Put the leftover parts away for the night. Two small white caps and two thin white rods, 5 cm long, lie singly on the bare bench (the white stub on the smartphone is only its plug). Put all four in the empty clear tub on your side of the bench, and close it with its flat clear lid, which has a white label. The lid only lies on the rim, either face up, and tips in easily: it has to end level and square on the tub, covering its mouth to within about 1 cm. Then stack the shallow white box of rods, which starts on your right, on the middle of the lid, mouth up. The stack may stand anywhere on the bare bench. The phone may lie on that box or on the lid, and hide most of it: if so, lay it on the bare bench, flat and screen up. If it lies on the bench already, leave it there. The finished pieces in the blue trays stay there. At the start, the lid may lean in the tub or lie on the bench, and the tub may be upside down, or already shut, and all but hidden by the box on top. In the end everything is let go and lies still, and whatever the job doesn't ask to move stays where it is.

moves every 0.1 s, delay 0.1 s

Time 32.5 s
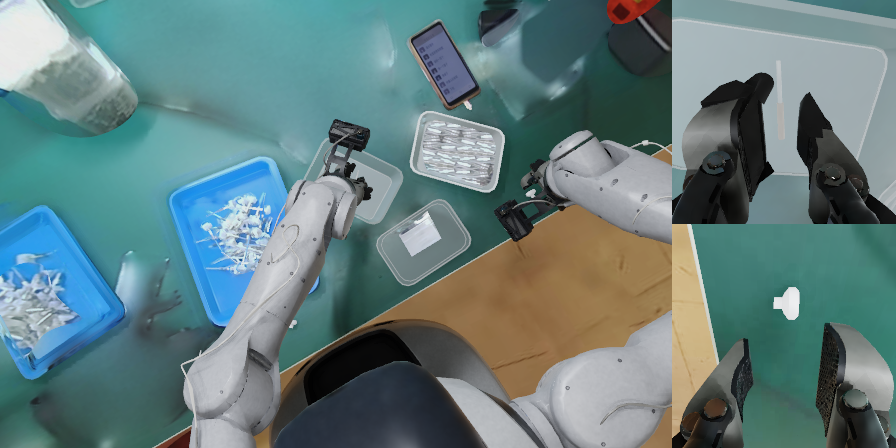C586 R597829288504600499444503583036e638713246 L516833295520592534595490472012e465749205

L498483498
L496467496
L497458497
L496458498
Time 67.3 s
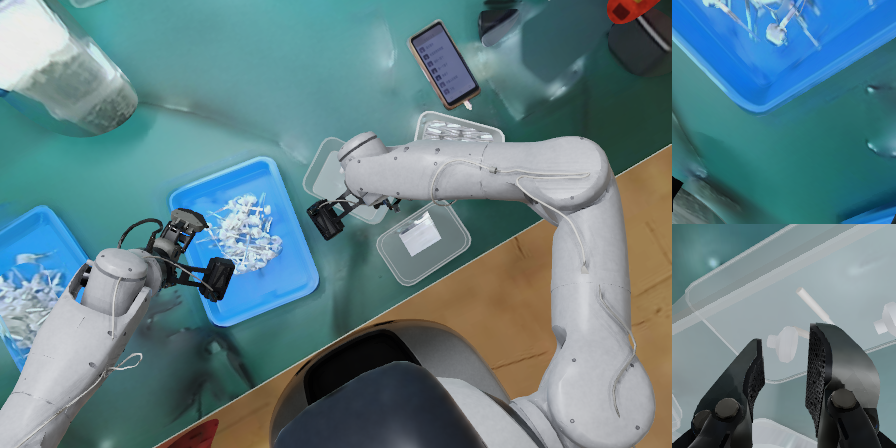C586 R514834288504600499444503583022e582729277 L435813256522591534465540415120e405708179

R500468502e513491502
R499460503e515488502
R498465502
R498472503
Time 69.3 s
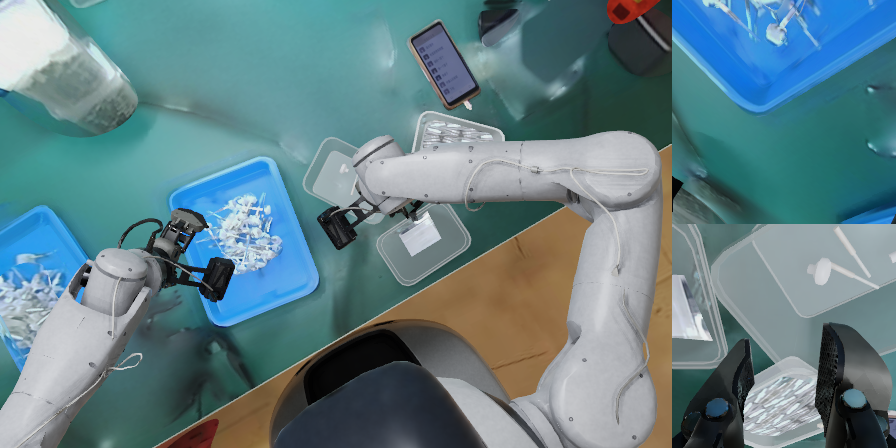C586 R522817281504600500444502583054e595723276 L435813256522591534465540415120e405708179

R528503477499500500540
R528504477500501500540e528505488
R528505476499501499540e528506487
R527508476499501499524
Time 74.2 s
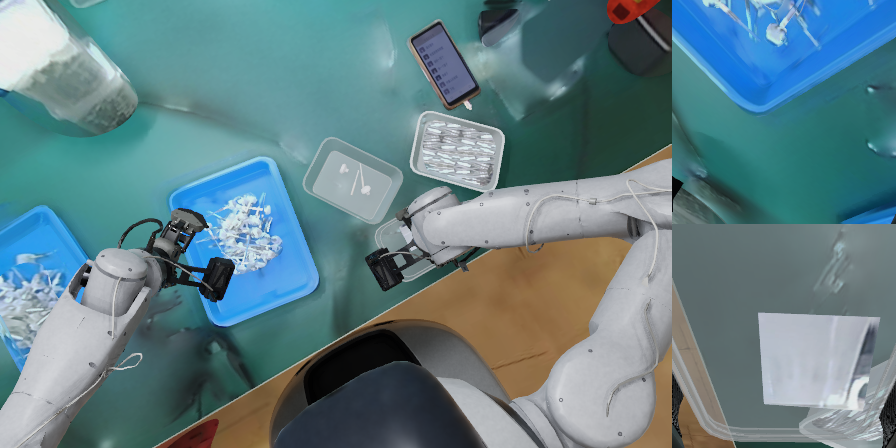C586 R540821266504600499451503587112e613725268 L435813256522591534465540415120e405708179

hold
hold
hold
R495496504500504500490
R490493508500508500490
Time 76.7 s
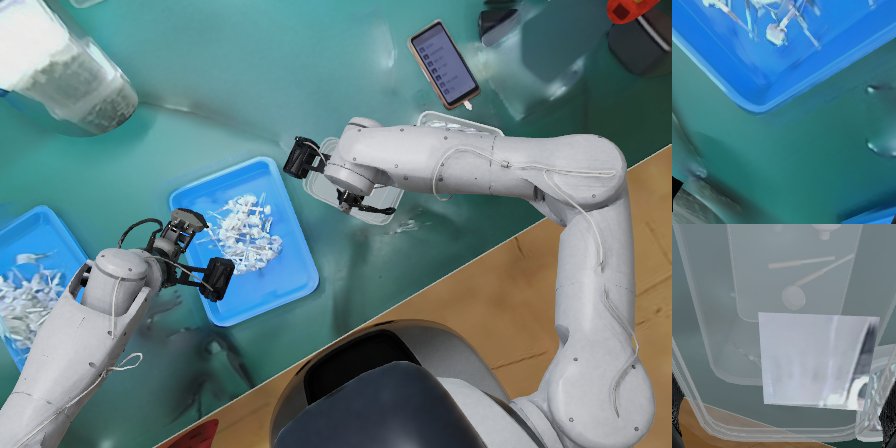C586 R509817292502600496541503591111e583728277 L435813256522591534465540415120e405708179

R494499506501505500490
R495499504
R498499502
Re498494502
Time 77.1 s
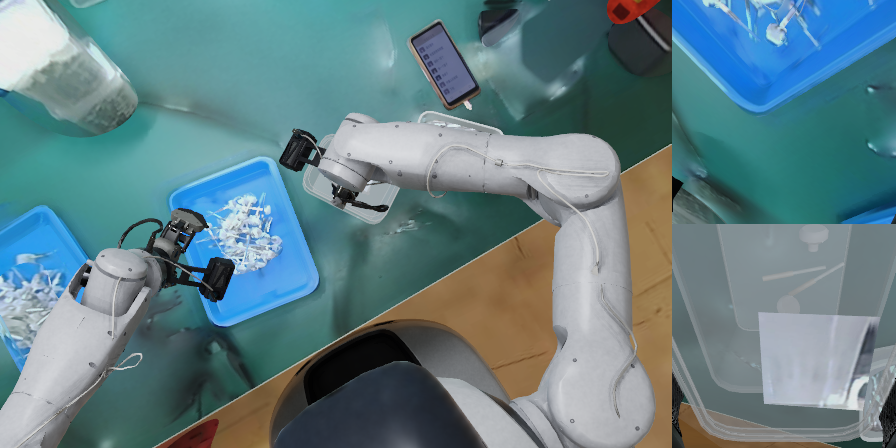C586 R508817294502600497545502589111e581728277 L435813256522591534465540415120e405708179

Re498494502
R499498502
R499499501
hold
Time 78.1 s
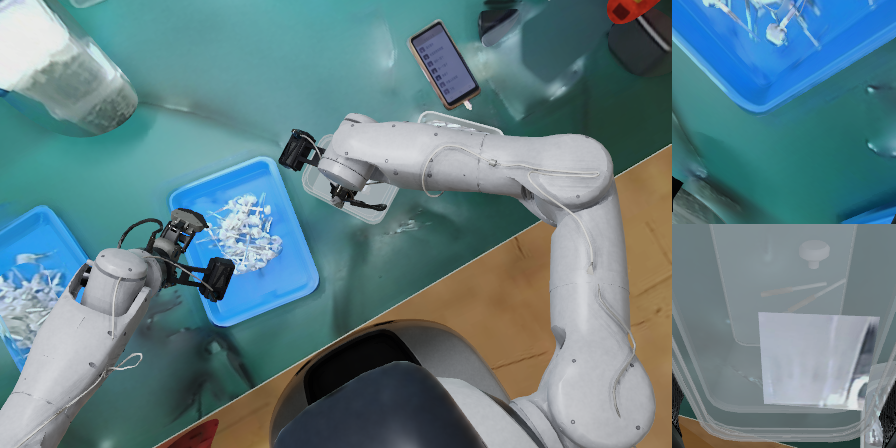C586 R507822295501600497545503589111e579729277 L435813256522591534465540415120e405708179

R500507499
R500504500
R500502500
R500501500500500500514
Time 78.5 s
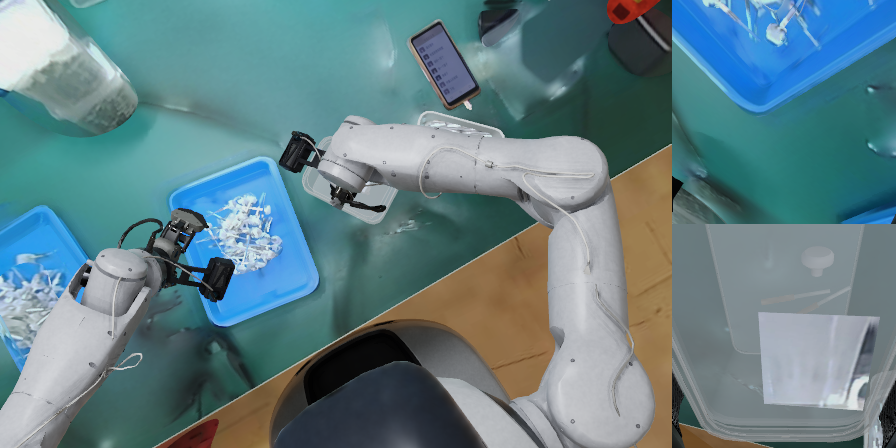C586 R507823294501600497545503589111e579730277 L435813256522591534465540415120e405708179

R500501500500500500509
R500501500500500500508
hold
hold
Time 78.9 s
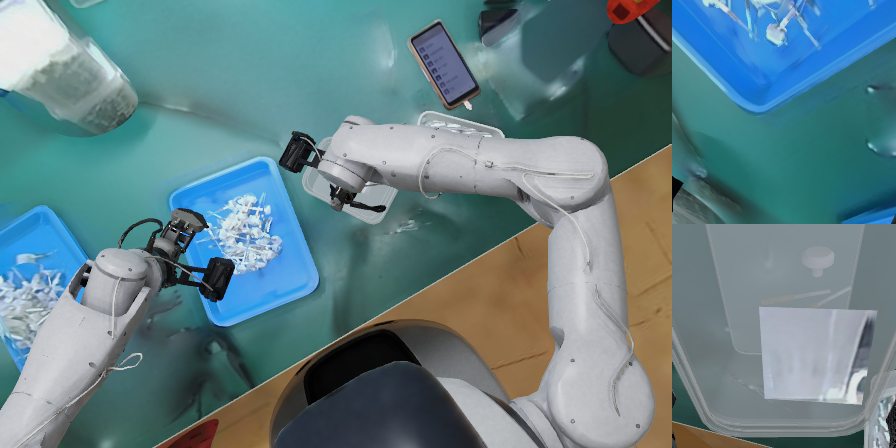C586 R507824294501600497545503589119e579730277 L435813256522591534465540415120e405708179

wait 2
R500491500
R500481501
R500475502
R500475503
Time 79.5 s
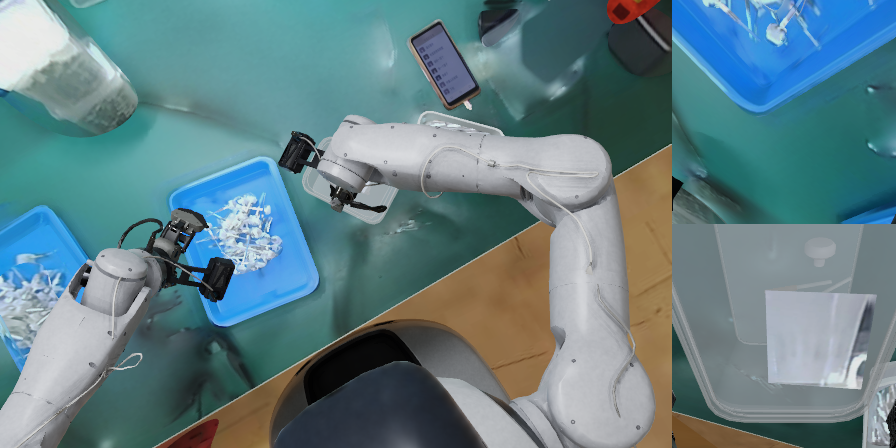C586 R507819294501600496544503590119e580728277 L435813256522591534465540415120e405708179

R500485502
R500493502
R501498500
hold
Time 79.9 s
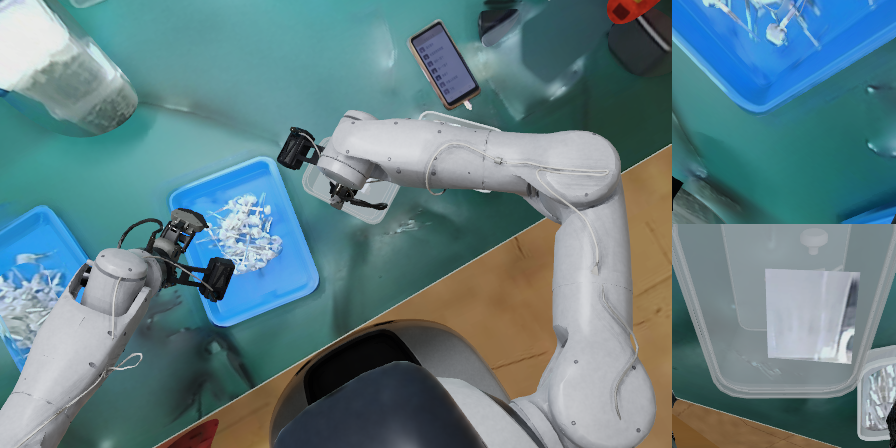C586 R507815294501600497544503590119e581726278 L435813256522591534465540415120e405708179

hold
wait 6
R511500500501499499500
R522499499503497499500
R531500500505497498460
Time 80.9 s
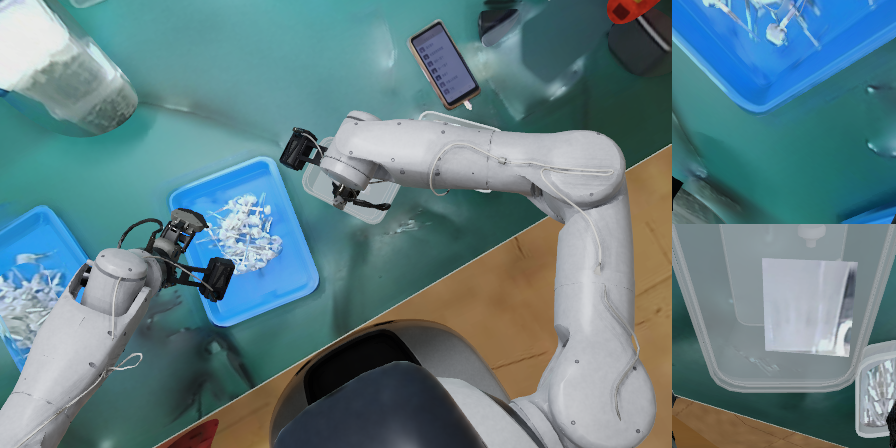C586 R511814294502600498543501590119e585725278 L435813256522591534465540415120e405708179

R532500499505497498460
R532500499504497498460
R532500499504497498460
R532500499505496498460
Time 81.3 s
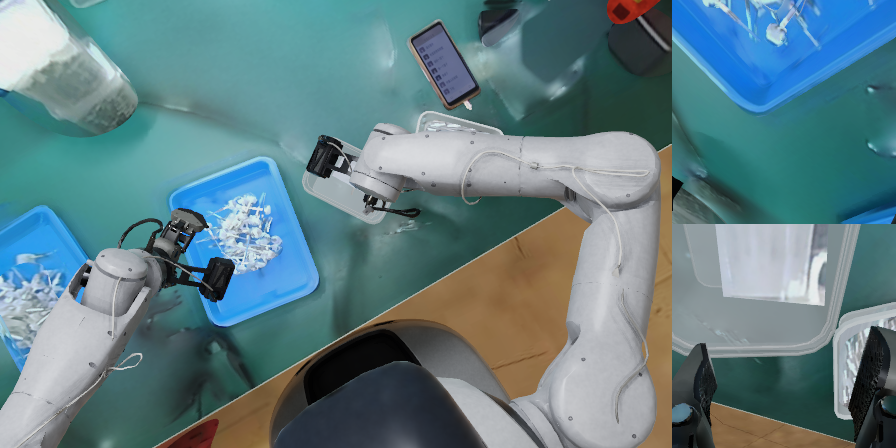C586 R523814294505600505539493592062e595723276 L435813256522591534465540415120e405708179

R532501499505496498469
R532503498504497499485
R532504498504497499495
R532507498504497498500
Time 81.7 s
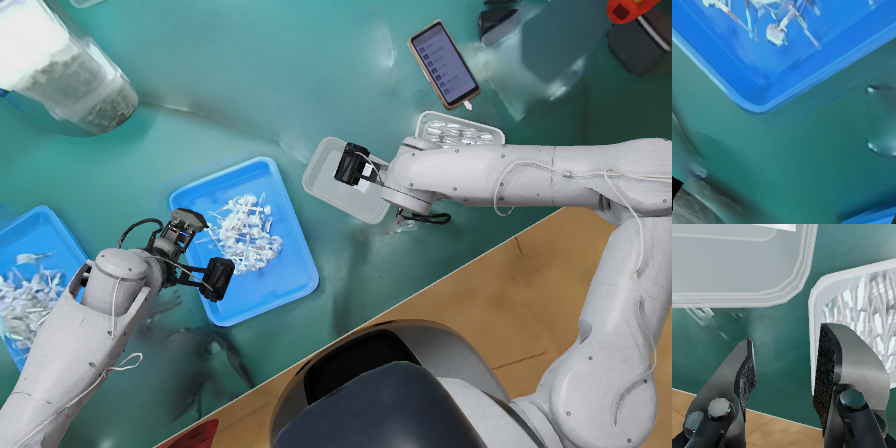C586 R535815293506599512534486593032e605721273 L435813256522591534465540415120e405708179

R530509498504497498500
R519507498502498499500
R517507497501498499500
R516507498502498499500
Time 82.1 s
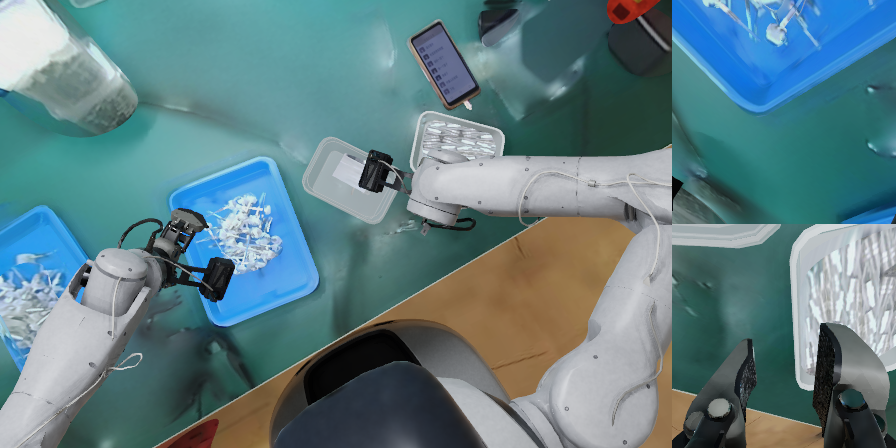C586 R543817293507598517531482593032e611720271 L435813256522591534465540415120e405708179

R518509497502498498500
R512506497
R510505497501499499500
R509505498
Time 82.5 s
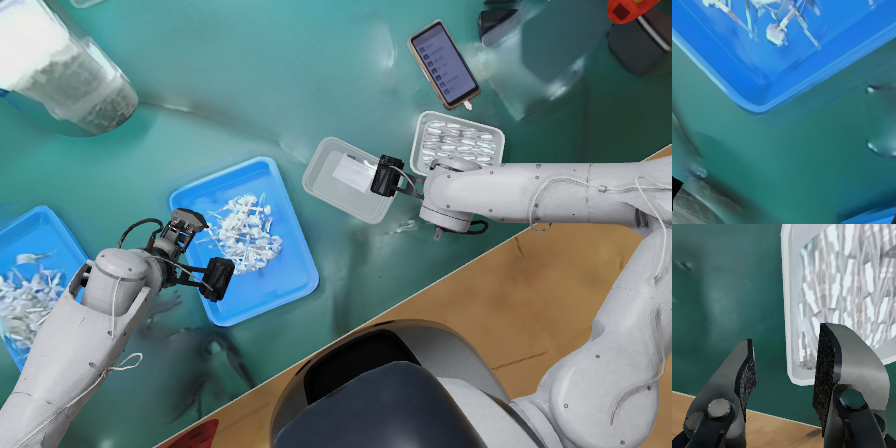C586 R549819293508598520528478593032e615720268 L435813256522591534465540415120e405708179

R509505498501499500500
R508504499
R508504498500499499500
R508504498501499499500
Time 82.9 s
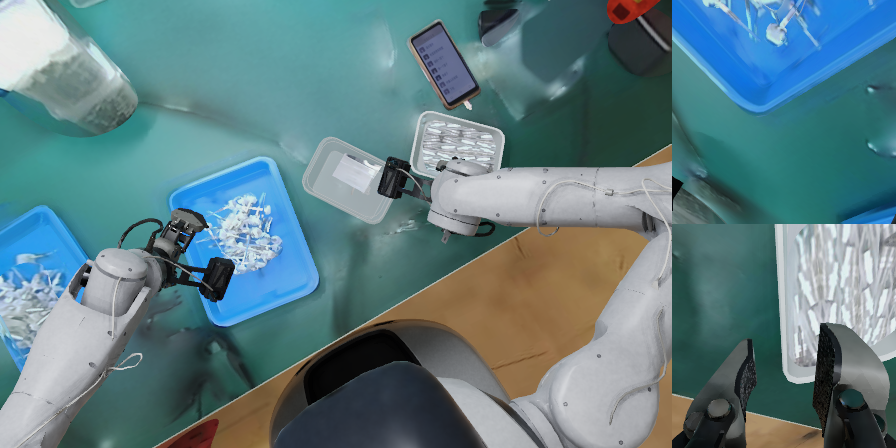C586 R552820293508597522528477593032e617720267 L435813256522591534465540415120e405708179

R507505498
R505504497
R503502498
R501501499
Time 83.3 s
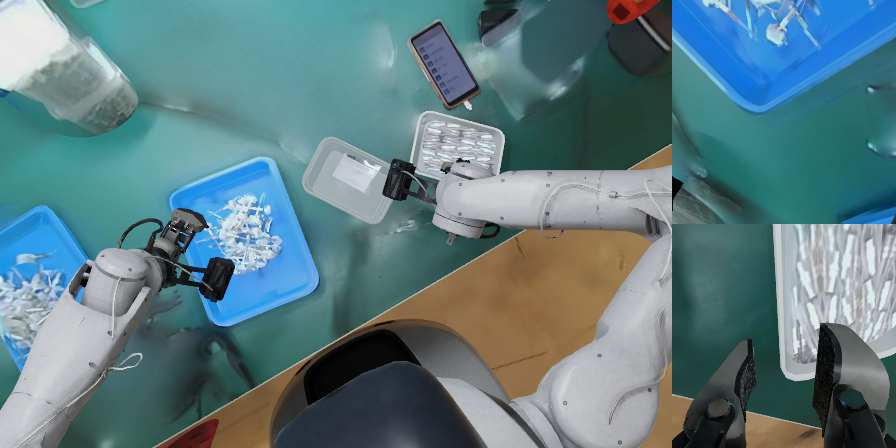C586 R554821292509597522527476593032e617720267 L435813256522591534465540415120e405708179

hold
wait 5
R501511501
R503521503
R504526503
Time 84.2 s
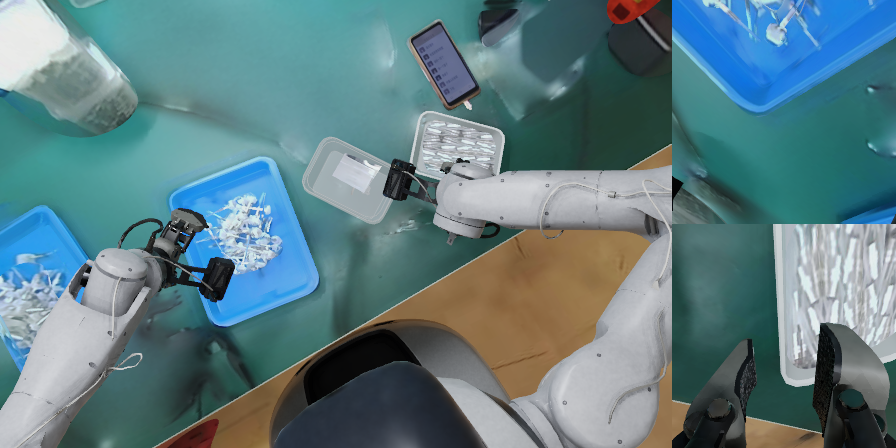C586 R554825293508597522527476593032e617721267 L435813256522591534465540415120e405708179

R503525504
R501517503
R501510502
R500504500
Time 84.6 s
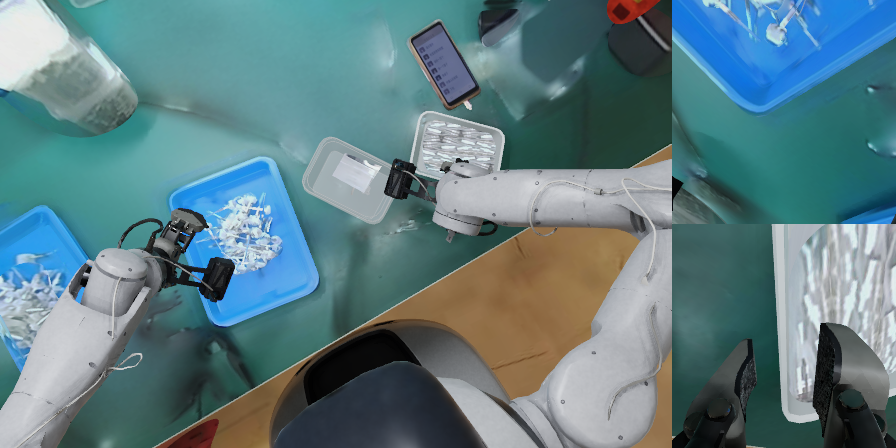C586 R555831295509597523527476593032e614723268 L435813256522591534465540415120e405708179

R500502499
R499501499500499500468
R499500500500499500468
R499500500500499500481
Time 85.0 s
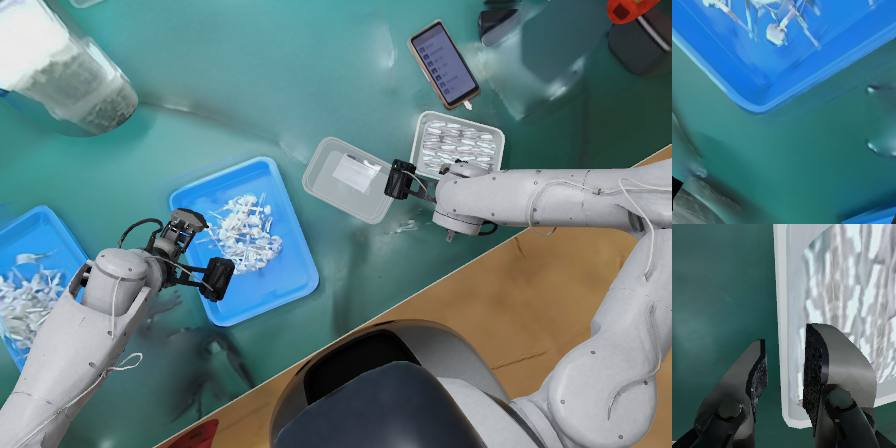C586 R555832295509597522526476594002e614724268 L435813256522591534465540415120e405708179

hold
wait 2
R499487500
R499473500
R495459501
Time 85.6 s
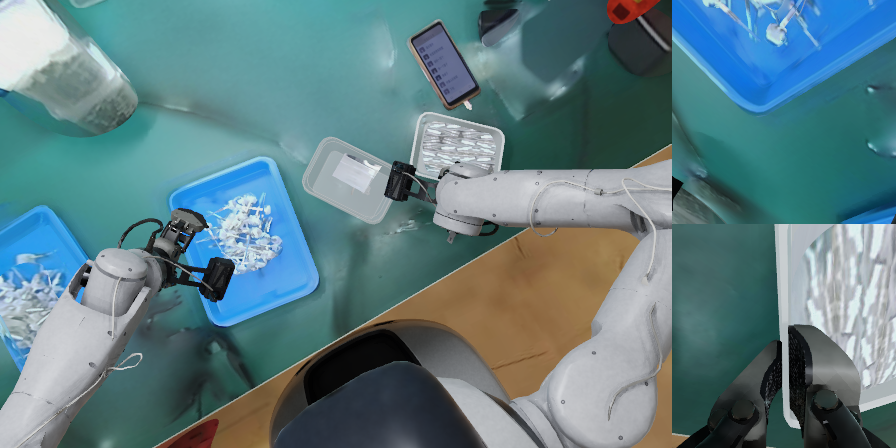C586 R555828293509597522525477594002e615722267 L435813256522591534465540415120e405708179

R491452502501502501498
R487458501e507493496
R485467501501502501498e502497499
R490483499
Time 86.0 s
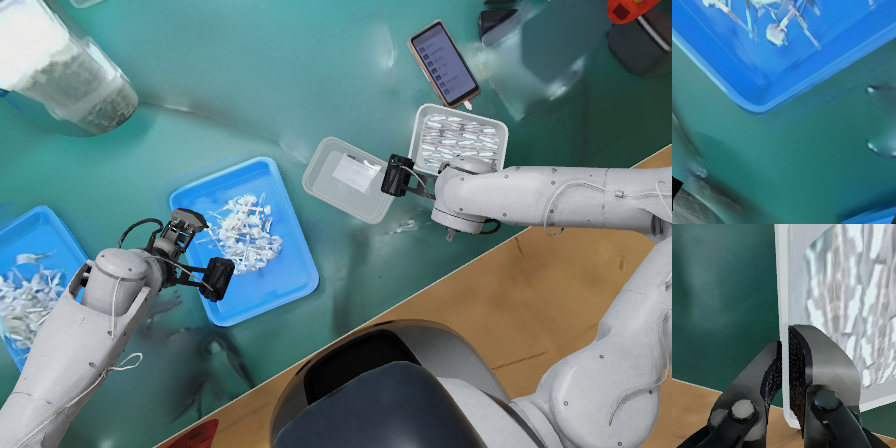C586 R551812293509597522527476593002e618718266 L435813256522591534465540415120e405708179

R495494500
R499498501
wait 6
R491495498
R483491495500502500498
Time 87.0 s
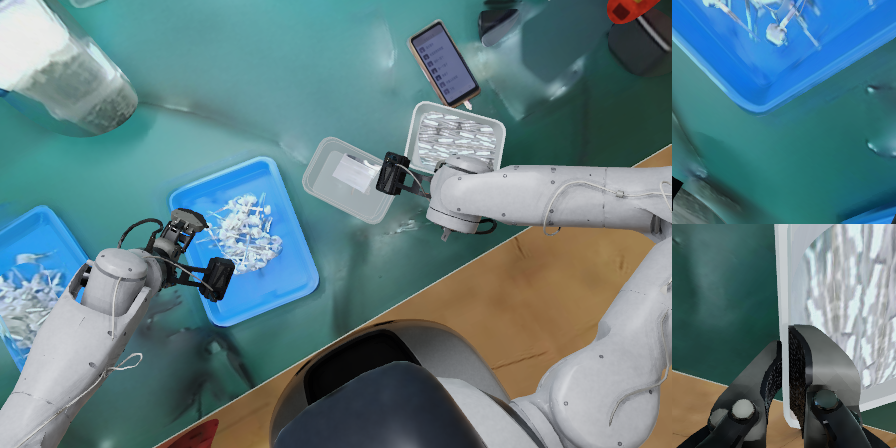C586 R550810293510597522528476593002e616719267 L435813256522591534465540415120e405708179

R472492493500502501498
R467497492500502500498
R465499492500502500498
R465500491500502500498
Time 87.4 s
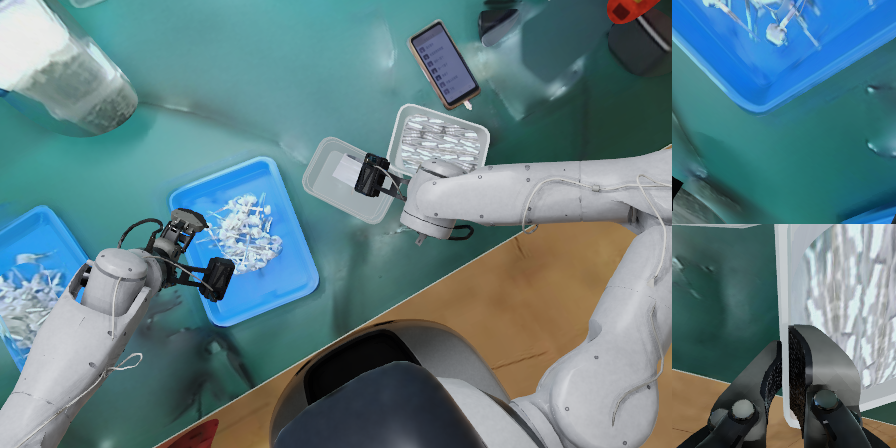C586 R538808290510597522532476592002e608720272 L435813256522591534465540415120e405708179

R466500491500502500498
R466500490500502500498e464498513
R466500490500502500498e462495512
R465499493501502500498
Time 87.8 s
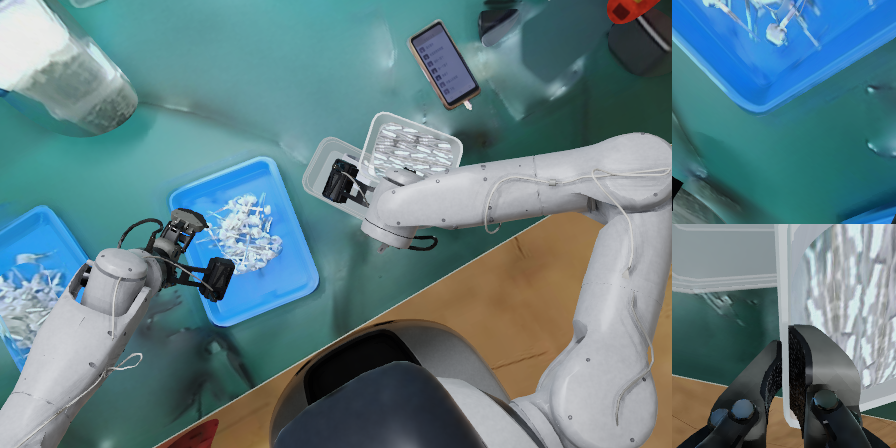C586 R525808286512597521537476590002e594721277 L435813256522591534465540415120e405708179

R465499493
R467500492500502500498
R479501494
R482501494500501500498e477490503
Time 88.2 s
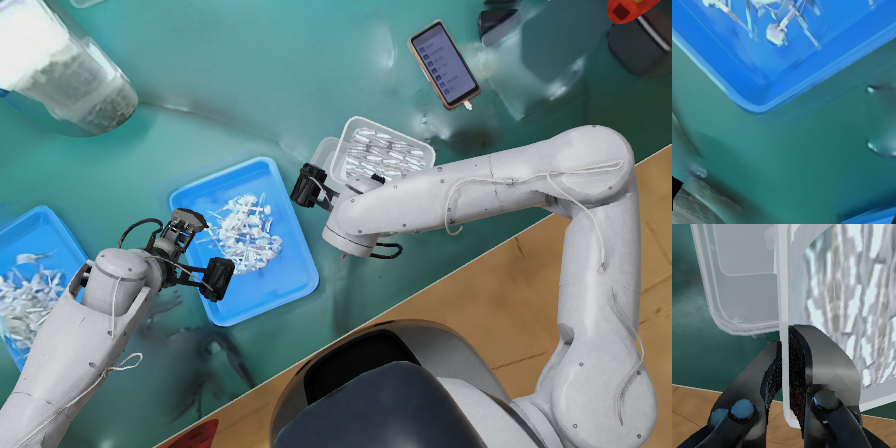C586 R513807284512597521539476589002e581720279 L435813256522591534465540415120e405708179

R482501494500502500498e475488503
R480498499
R487499499
R490500498500501500498
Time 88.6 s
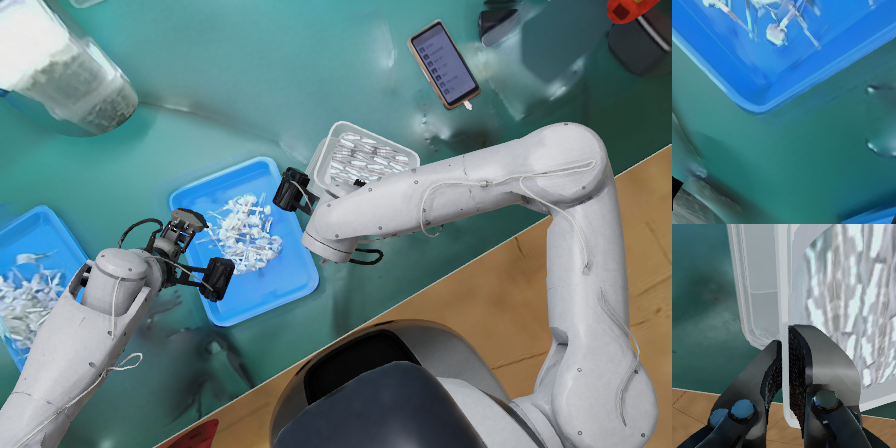C586 R507807282512597521541476588002e574718279 L435813256522591534465540415120e405708179

R491500498e486492500
R491501498e485490500
R492500501501500500498
R492500500
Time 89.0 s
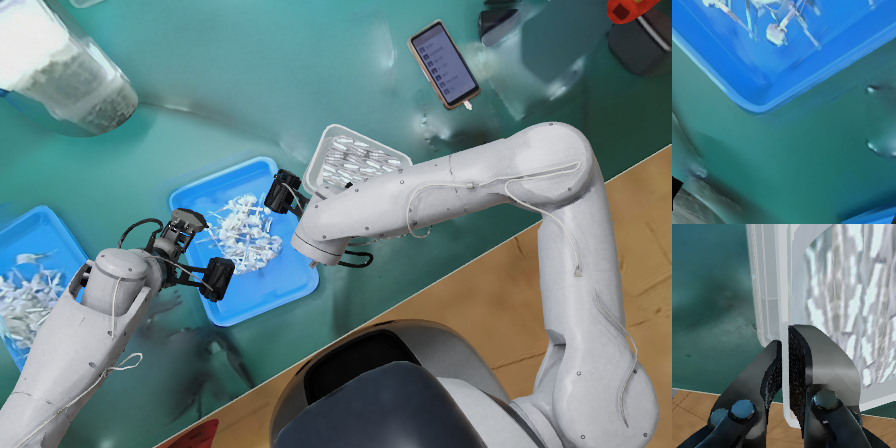C586 R504807281512597520542476588002e569716279 L435813256522591534465540415120e405708179

R493500499500501500498
R493500498
R495501498e489492499
R498502499e492492500
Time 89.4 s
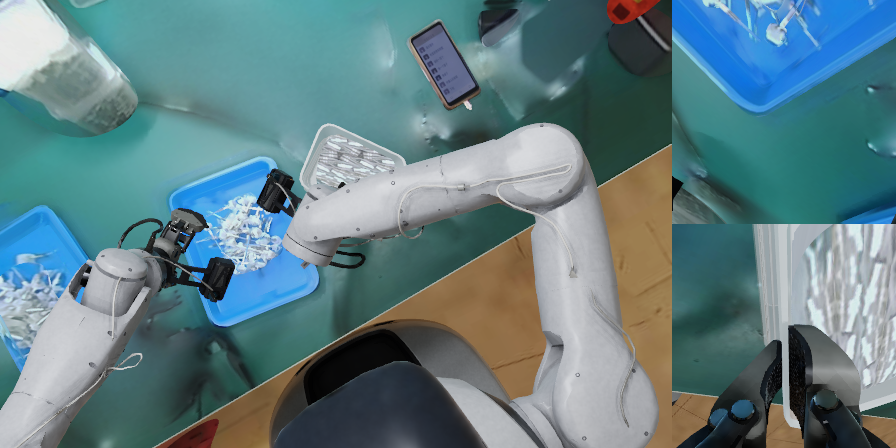C586 R501807280512597519543478587002e567716279 L435813256522591534465540415120e405708179

R499500504
R500500502
hold
hold
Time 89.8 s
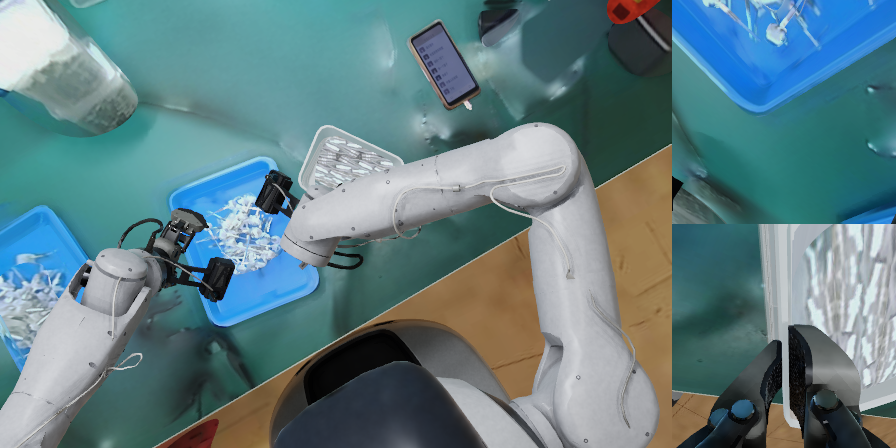C586 R501807280512597520543477587002e565715279 L435813256522591534465540415120e405708179

R500509501
R500518501
R502518500
R502512499
R500506500
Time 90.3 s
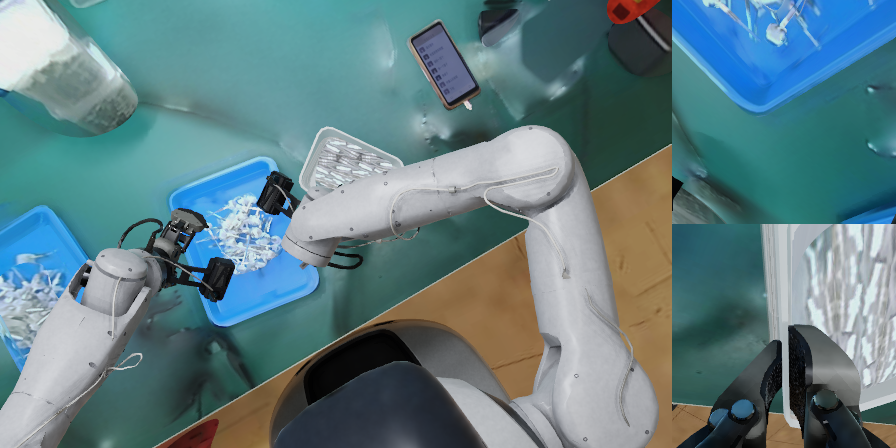C586 R501812281512597520543476587002e565717279 L435813256522591534465540415120e405708179

R500503500
R500502500501500499528
R500502500501500499528
R501501500500500500520
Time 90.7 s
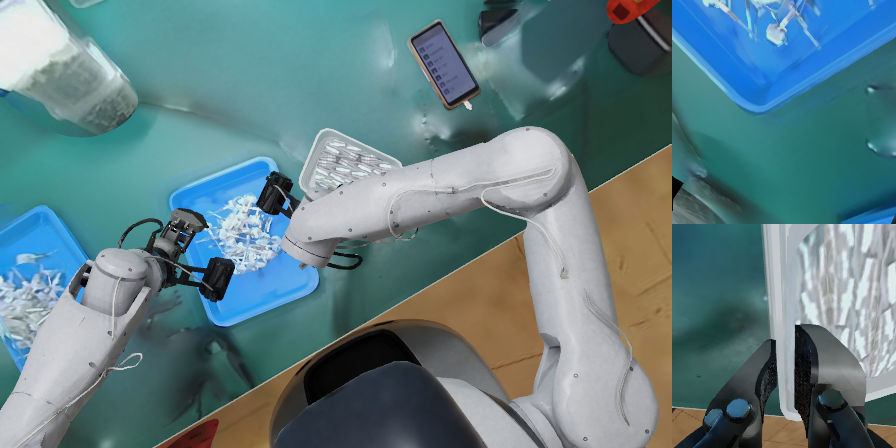C586 R501813281513597521543476587025e564717278 L435813256522591534465540415120e405708179

R501501500
hold
hold
hold
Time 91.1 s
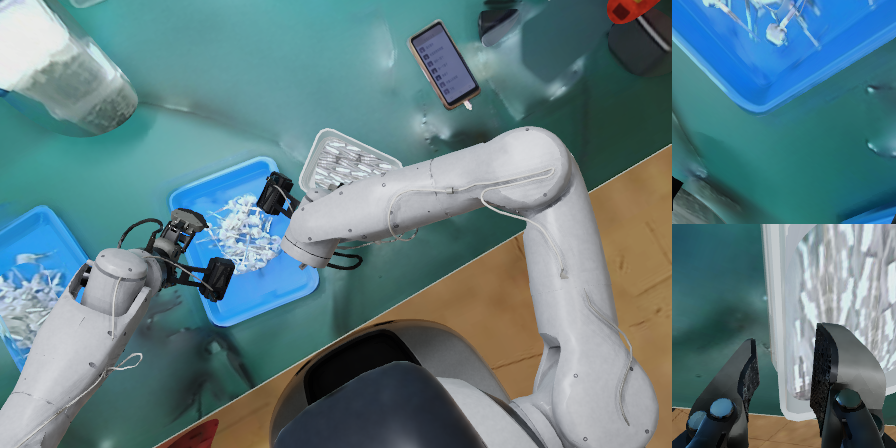C586 R501813281513597521543476587028e564717279 L435813256522591534465540415120e405708179

R499492497
R498483495
R497478495
R497478496
R499486498e497485500
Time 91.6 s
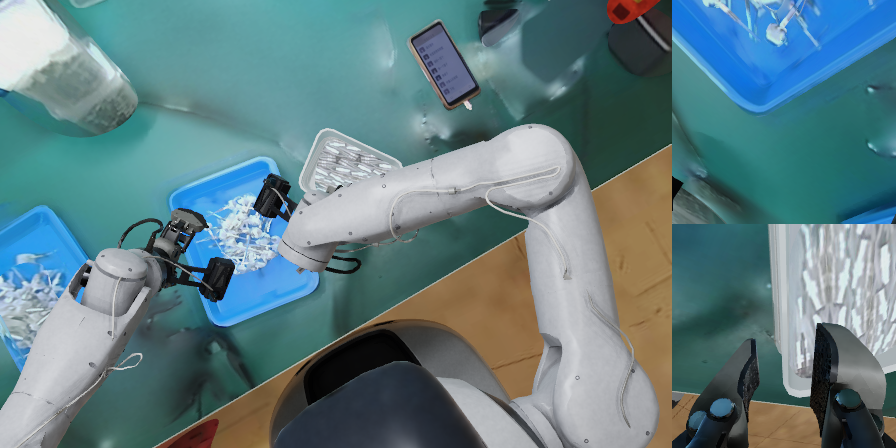C586 R500806278513597520543476587028e564713279 L435813256522591534465540415120e405708179

R500495500e497490500
R501499502
hold
hold
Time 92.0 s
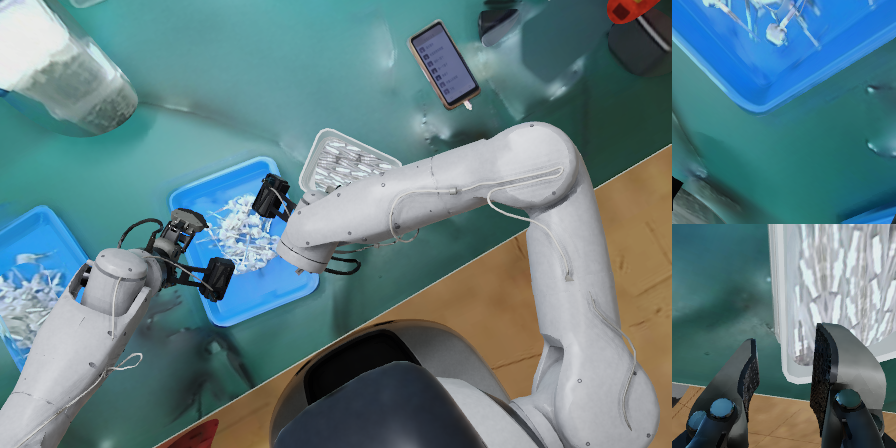C586 R500804278513597521543476587028e564710279 L435813256522591534465540415120e405708179

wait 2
R500490500
R500479500
R499468501500500500540
R499464502500500500540
R499467502501500501540e502470498
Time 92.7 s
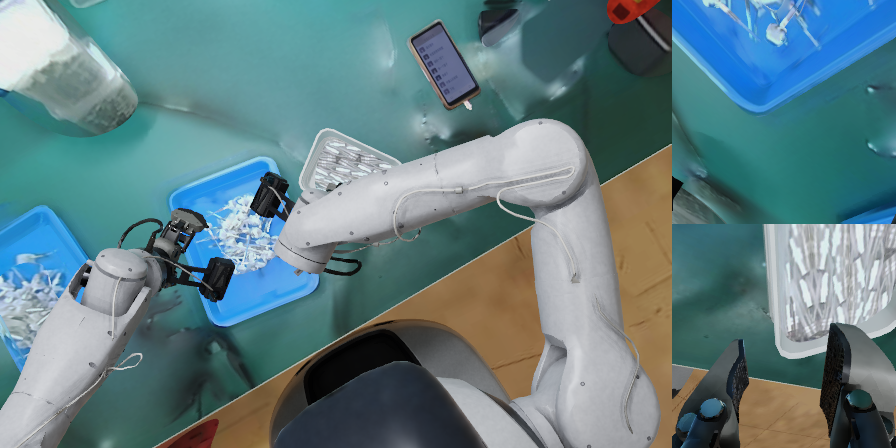C586 R500794278513597520543476587060e564704279 L435813256522591534465540415120e405708179

R499472502501500501540e501471497
R500483504501500500540
R499494502500500500533
R500500500500500500518
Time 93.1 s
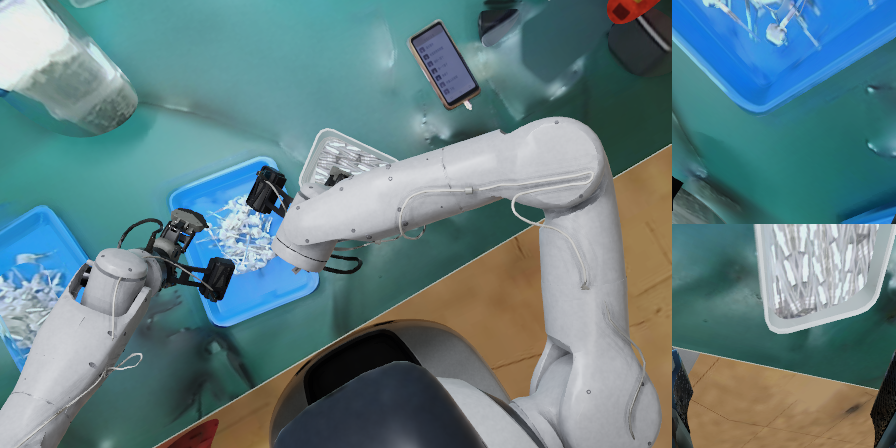C586 R500787278513597520544476587113e565697278 L435813256522591534465540415120e405708179

R500500500500500500507
hold
hold
hold
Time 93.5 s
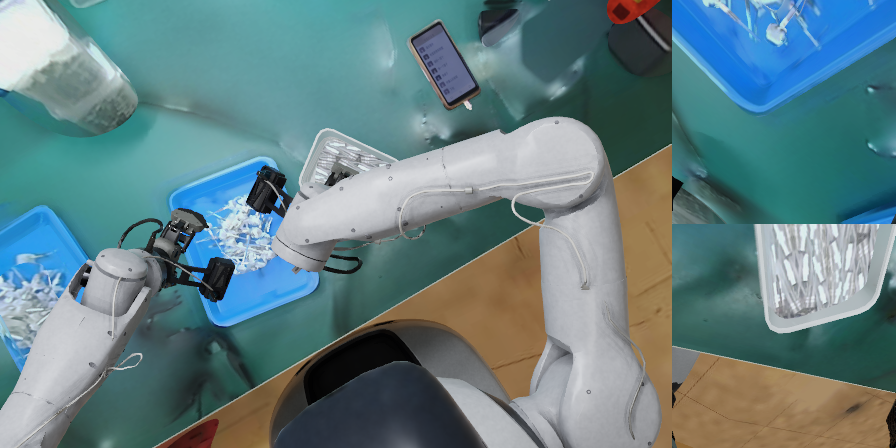C586 R500787278513597520544476587119e565697278 L435813256522591534465540415120e405708179

hold
hold
hold
hold
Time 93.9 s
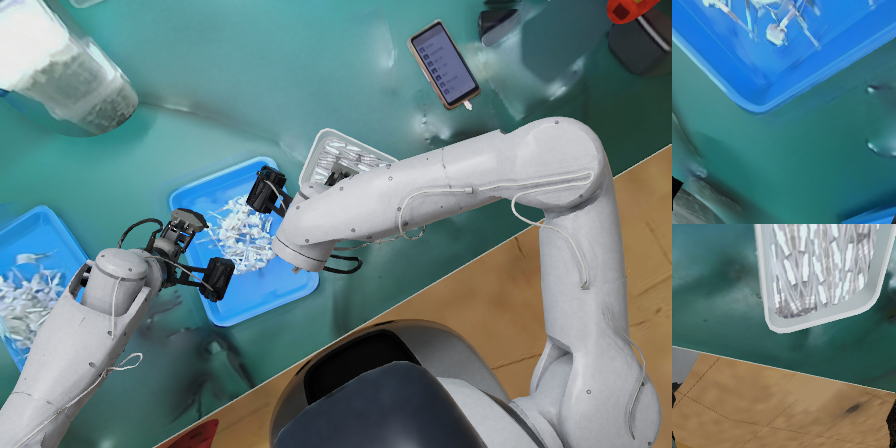C586 R500787278513597520544476587119e565697278 L435813256522591534465540415120e405708179

hold
hold
hold
hold
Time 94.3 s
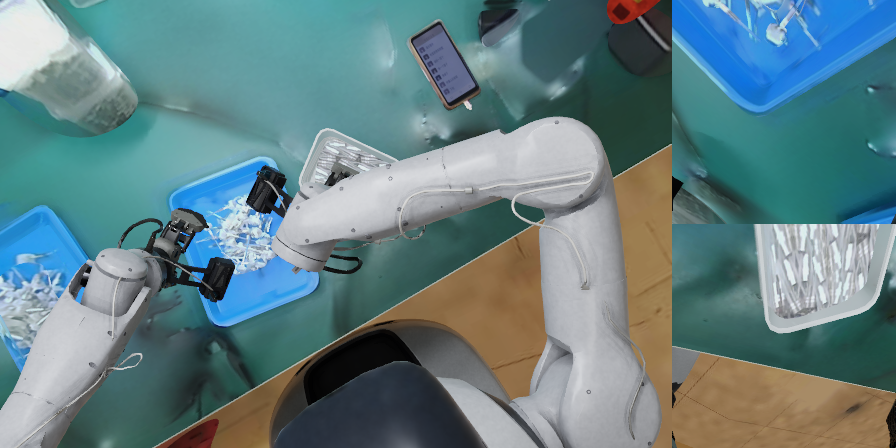C586 R500787278513597520544476587119e565697278 L435813256522591534465540415120e405708179

hold
hold
hold
hold
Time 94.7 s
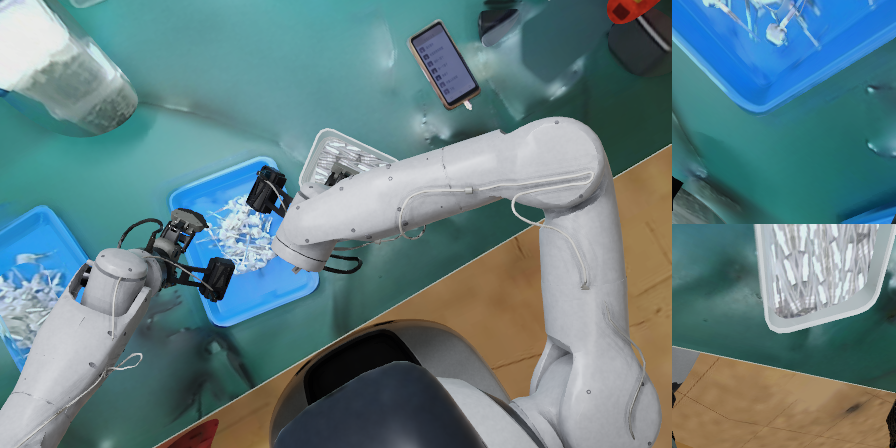C586 R500787278513597520544476587119e565697278 L435813256522591534465540415120e405708179

done
